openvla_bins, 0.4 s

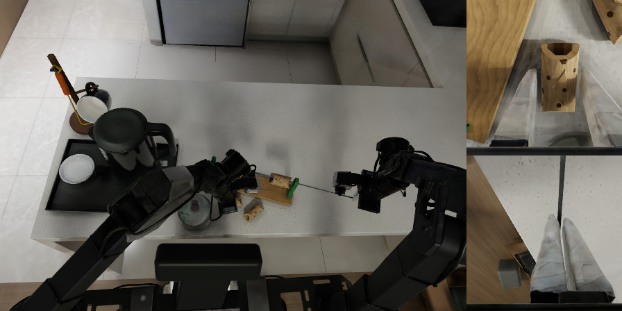R 351 120 842, -6 36 93, 25 -90 36, 3. L -3 140 899, 26 41 87, 16 87 -46, 36. Camera 871, 9 -48 -87

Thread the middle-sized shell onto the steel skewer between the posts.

128 128 128 128 128 128 0 128 128 127 129 128 128 73
